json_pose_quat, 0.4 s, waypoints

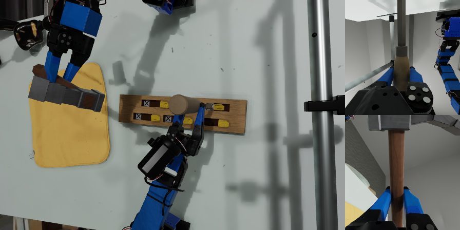R 90 -69 356, 33 94 1, 29 -11 95, 16. L -112 -25 199, -33 -94 -7, 94 -33 1, 29. Camera -273 -21 699, 38 2 -93, -92 -3 -38
{"right": {"position": [0.090, -0.069, 0.356], "rotation": [0.006, 0.225, 0.667, 0.710], "gripper": 0.016}, "left": {"position": [-0.112, -0.025, 0.199], "rotation": [0.396, 0.598, 0.420, -0.556], "gripper": 0.029}}

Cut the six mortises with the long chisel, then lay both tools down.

{"right": {"position": [0.081, -0.065, 0.357], "rotation": [0.008, 0.224, 0.667, 0.711], "gripper": 0.000}, "left": {"position": [-0.109, -0.026, 0.197], "rotation": [0.401, 0.595, 0.424, -0.553], "gripper": 0.000}}
